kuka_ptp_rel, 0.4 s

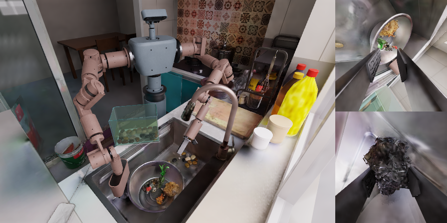R joints -15 77 -44 -26 131 59 130, 535 -428 -171, -4 2 -100, -83 55 5, 46. L joints 0 96 33 -61 -133 14 -90, 561 -105 3, 26 -72 -65, 66 -36 66, 30. Camera 1101 -463 706, -73 38 -56, 46 89 0

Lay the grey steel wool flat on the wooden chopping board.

R: PTP_REL {A1 1.35, A2 -0.37, A3 -0.13, A4 1.51, A5 0.42, A6 2.92, A7 -1.66}
R: GRIP(40.7)
L: GRIP(29.2)
